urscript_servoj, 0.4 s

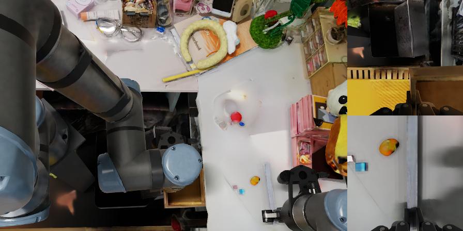R joints -51 -69 -154 -47 90 -7, 267 -265 32, 0 0 -100, 70 -71 0, 12. L joints -131 -101 -149 -21 90 -86, 148 -3 -45, 0 0 -100, 70 -71 0, 6. Camera 5 -6 867, 31 12 -94, 66 -74 13
servoj([-0.8970, -1.2097, -2.6933, -0.8119, 1.5693, -0.1195]) # right
rq_move(220) # right
servoj([-2.2865, -1.7595, -2.5986, -0.3607, 1.5703, -1.5041]) # left
rq_move(238) # left

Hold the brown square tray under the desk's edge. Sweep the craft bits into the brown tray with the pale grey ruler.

servoj([-0.8981, -1.2067, -2.6942, -0.8136, 1.5690, -0.1214]) # right
rq_move(255) # right
servoj([-2.3038, -1.7665, -2.5821, -0.3682, 1.5692, -1.5215]) # left
rq_move(254) # left
